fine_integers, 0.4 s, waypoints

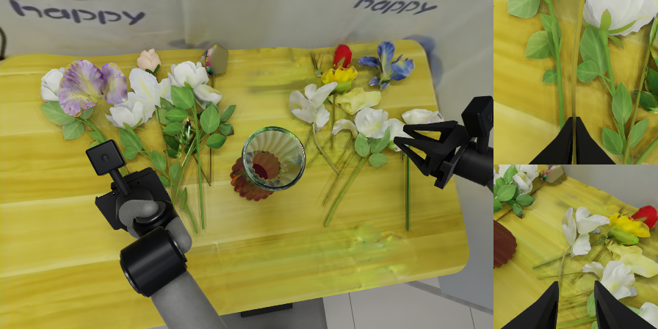R 495 -171 186, 59 54 -60, 61 -79 -11, 30. L 490 316 73, 54 20 -81, 34 -94 -1, 2. Camera 409 187 658, 14 -15 -98, -13 -98 13
49474,-17102,18647,-24024,-7453,-11422,2952,49023,31645,7275,-28463,-4947,-9062,231

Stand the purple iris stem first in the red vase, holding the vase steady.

45578,-4848,24052,-19936,-7831,-12670,2990,50538,26723,11426,-29150,-184,-14732,0
